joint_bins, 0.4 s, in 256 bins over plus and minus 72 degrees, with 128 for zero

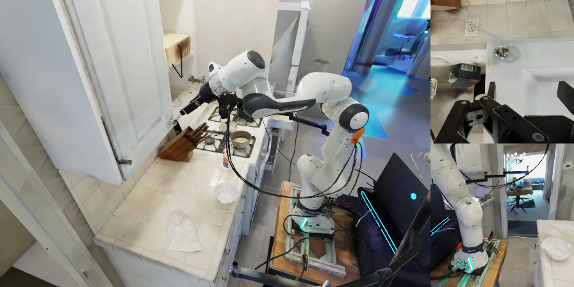R joints 43 -18 -17 -100 -34 125 38, 592 158 602, 76 -5 -64, 6 100 0, 80. Camera 230 888 1041, 25 -75 -61, -95 -31 0

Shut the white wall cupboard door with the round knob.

128 128 128 128 128 128 128 234
